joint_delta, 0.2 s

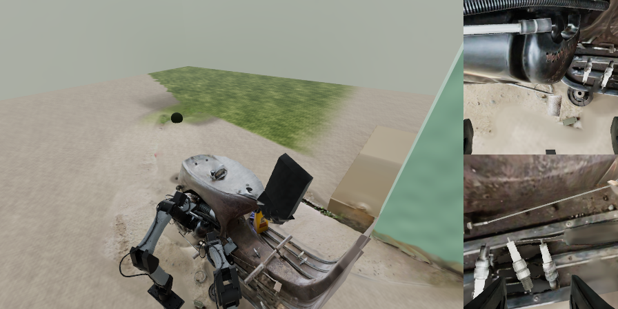R joints 52 106 84 -57 34 65, 310 13 124, 52 -23 -82, -30 -95 8, 46. L joints 13 76 98 -84 7 12, 272 273 309, 48 -1 -88, -1 -100 1, 98. Camera -298 -414 1273, 71 48 -51, 56 -83 0

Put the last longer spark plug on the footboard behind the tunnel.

R580615620451539666501
